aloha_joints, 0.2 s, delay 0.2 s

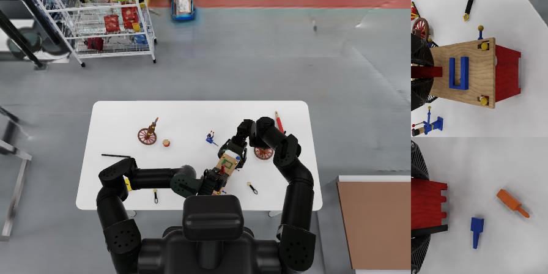R joints -82 -18 126 -45 151 45 -66, 407 -92 33, -43 25 -87, -50 -86 0, 74. L joints -59 31 -84 -125 -66 -28 -79, 345 -57 134, 47 -27 -84, 49 87 0, 16. Camera 29 1 1346, 37 1 -93, 1 -100 -1
[-1.031, 0.540, -1.459, -2.175, -1.156, -0.497, -1.375, 0.17, -1.429, -0.310, 2.200, -0.787, 2.635, 0.784, -1.148, 0.79]

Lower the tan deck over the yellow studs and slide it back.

[-1.024, 0.552, -1.464, -2.193, -1.154, -0.494, -1.381, 0.00, -1.429, -0.309, 2.201, -0.788, 2.636, 0.784, -1.148, 0.35]
